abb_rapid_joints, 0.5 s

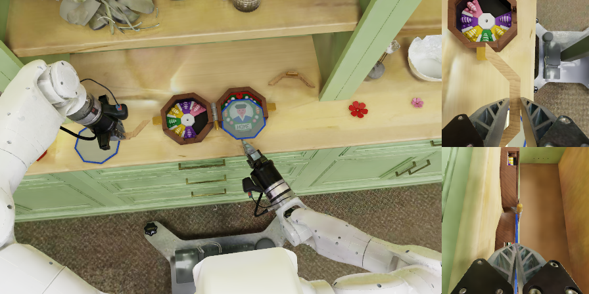R joints -83 -43 25 -95 -42 23 -37, 462 -85 227, 90 43 0, 0 0 100, 0. L joints -27 -45 46 -71 -45 9 -70, 488 271 328, 0 -26 -97, -100 -2 0, 14. Camera 89 35 1233, 34 -4 -94, -11 -99 0
T_ROB_R: MoveAbsJ [-82.8,-42.6,24.8,-94.7,-41.9,23.2,-37.0], vmax, fine, tool0;
T_ROB_R: g_MoveTo 0.0;
T_ROB_L: MoveAbsJ [-26.8,-44.8,46.1,-70.9,-45.1,8.6,-70.0], vmax, fine, tool0;
T_ROB_L: g_MoveTo 13.7;

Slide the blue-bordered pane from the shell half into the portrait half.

T_ROB_R: MoveAbsJ [-79.6,-44.6,25.5,-91.3,-41.3,21.0,-35.2], vmax, fine, tool0;
T_ROB_L: g_MoveTo 0.0;
